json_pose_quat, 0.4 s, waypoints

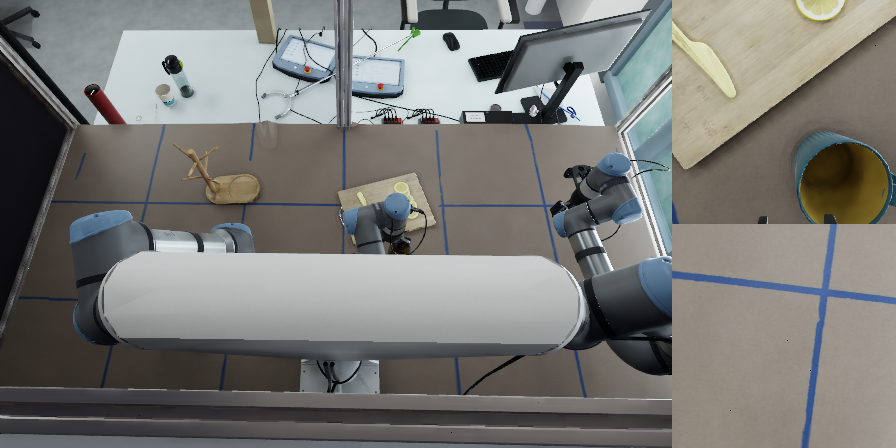R 458 -781 176, -6 -1 -100, 11 -99 0, 88. L 366 -164 136, 0 0 -100, -35 -94 0, 42. Camera -189 -13 1516, 42 2 -91, 1 -100 -2
{"right": {"position": [0.458, -0.781, 0.176], "rotation": [0.002, 0.998, 0.057, -0.030], "gripper": 0.088}, "left": {"position": [0.366, -0.164, 0.136], "rotation": [0.001, -0.984, 0.176, 0.000], "gripper": 0.042}}

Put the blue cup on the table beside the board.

{"left": {"position": [0.382, -0.174, 0.104], "rotation": [0.002, -0.984, 0.180, -0.003]}}
